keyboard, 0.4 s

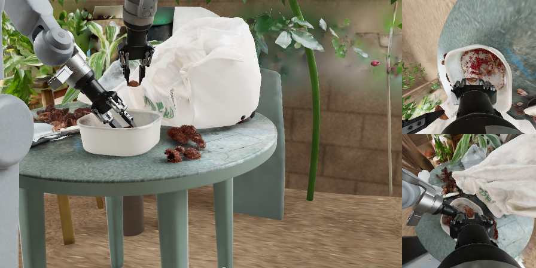R -183 183 1105, -17 88 44, 93 0 36, 29. L -200 318 1097, 62 79 6, -73 54 42, 43. Camera 359, 0 29 96, 100 0 0

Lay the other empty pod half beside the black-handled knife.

R> x29 L> a16 r24 w5 i4 e5 x7
